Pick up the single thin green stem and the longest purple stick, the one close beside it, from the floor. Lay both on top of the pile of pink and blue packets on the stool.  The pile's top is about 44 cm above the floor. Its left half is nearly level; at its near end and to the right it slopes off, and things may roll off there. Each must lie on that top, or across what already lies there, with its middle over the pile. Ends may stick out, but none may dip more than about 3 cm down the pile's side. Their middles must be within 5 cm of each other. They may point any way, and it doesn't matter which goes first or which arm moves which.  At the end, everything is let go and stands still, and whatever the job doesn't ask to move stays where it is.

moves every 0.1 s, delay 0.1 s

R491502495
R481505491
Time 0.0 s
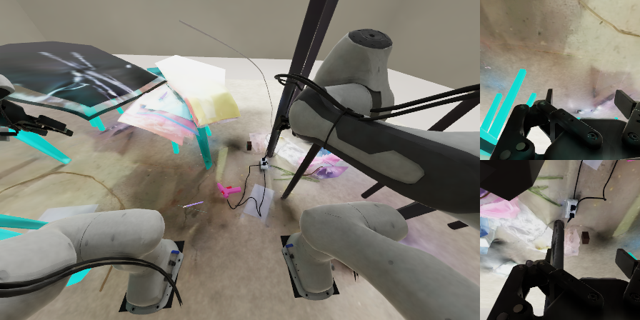C547 R552583368497589546400500495088e578536221 L332583357498589546400499497088e413519237

R468508484499496499490
R459511479499493499490
R463509479499492499492
R462511478498490498493
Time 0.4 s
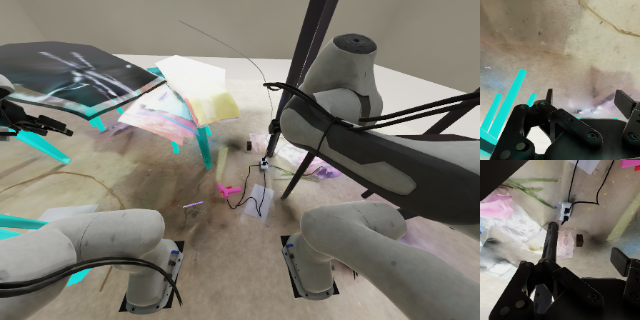C547 R544585365497589545401502490077e580537221 L332583357498589546400499497088e413519237

R462512477497487498492
R461513476497486497494
R459516476496483497493
R457518478495481496493
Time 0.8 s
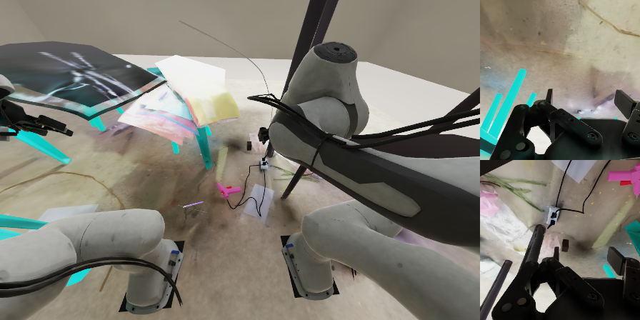C547 R533588360494590544403504478069e585537221 L332583357498589546400499497088e413519237

R462517481495482496495
R461519483495481496494
R459520485496480496494
R462517488497482497494
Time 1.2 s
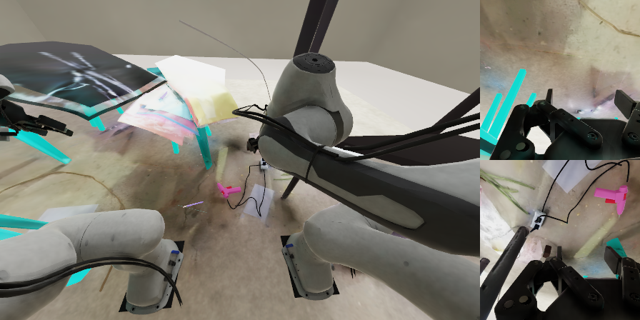C547 R523594354492592539408508461059e589534225 L332583357498589546400499497088e413519237

R460519489496481496494
R459521489496479496494
R464517491496482497495
R461519491496481497494
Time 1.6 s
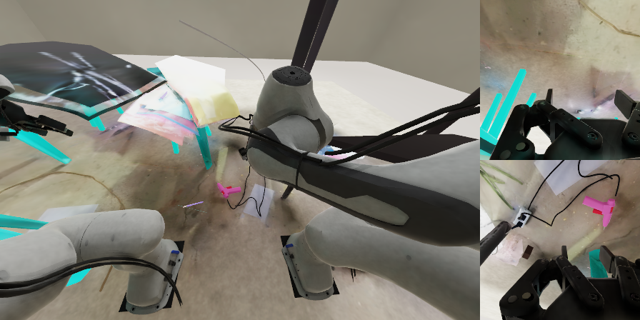C547 R513600350490593534417511445050e590529231 L332583357498589546400499497088e413519237

R459521491495479496494
R464517493496482497495
R462521493495481497494
R460523493495479496494
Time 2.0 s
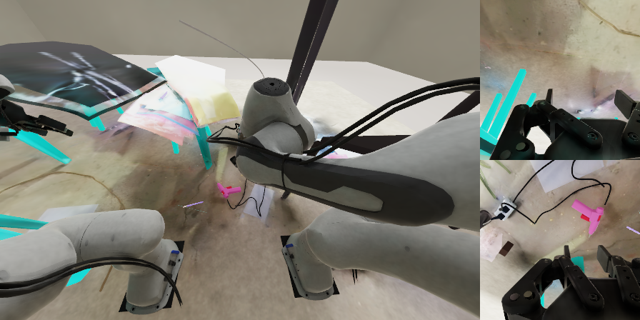C547 R504607347488595529429512431044e589523240 L332583357498589546400499497088e413519237

R465519494496482497494
R463522494496481497494
R461524494496480496494
R467520495496483497500
